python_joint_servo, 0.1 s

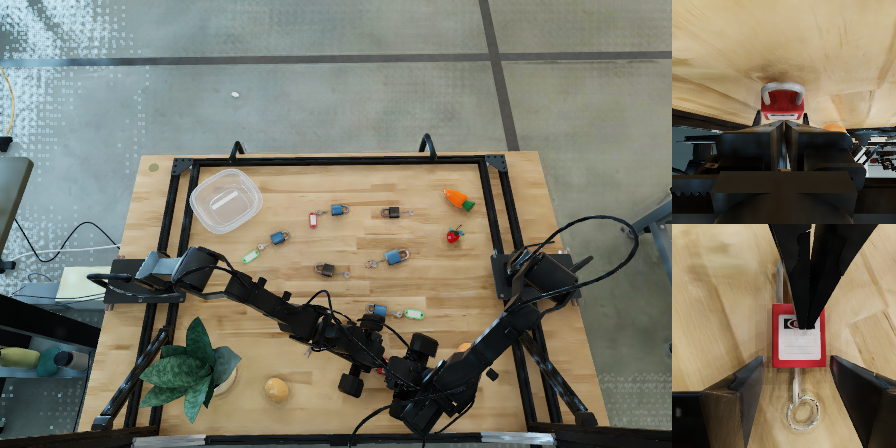R joints 46 119 76 -40 25 66, -233 -134 20, 23 37 -90, 93 -37 8, 47. L joints -14 134 82 16 0 0, -216 -99 32, -30 -76 -58, 93 -37 1, 0. Camera -312 10 1037, 42 0 -91, -1 -100 -1
right.servo_j([0.811, 2.080, 1.321, -0.697, 0.439, 1.146])
right.gripper.move(0.047)
left.servo_j([-0.253, 2.334, 1.436, 0.278, 0.008, 0.004])
left.gripper.move(0.000)

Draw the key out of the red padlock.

right.servo_j([0.863, 2.193, 1.482, -0.919, 0.493, 1.202])
right.gripper.move(0.044)
left.servo_j([-0.251, 2.364, 1.464, 0.284, 0.008, 0.008])
